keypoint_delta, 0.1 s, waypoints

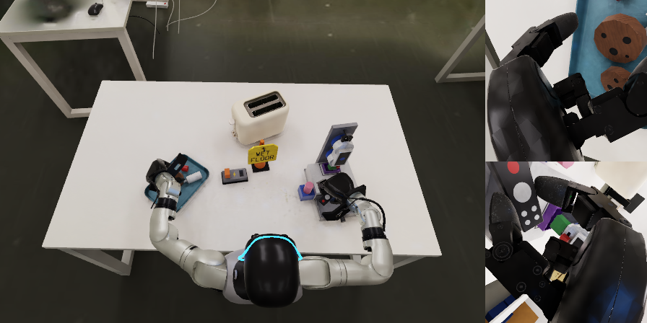R 305 941 399, 4 99 12, -66 -7 75, 26, tips 5 68 131, 3 103 127, -40 45 61. L -256 967 508, 46 82 35, 68 -7 -73, 76, tips -8 -40 132, -10 -129 135, -41 -42 56. Camera 1046, 0 87 50, 100 0 0

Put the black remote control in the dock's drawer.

R515507487485497537517499495i500500500m500500500 L500500500503499496497500503t500499500i500501500
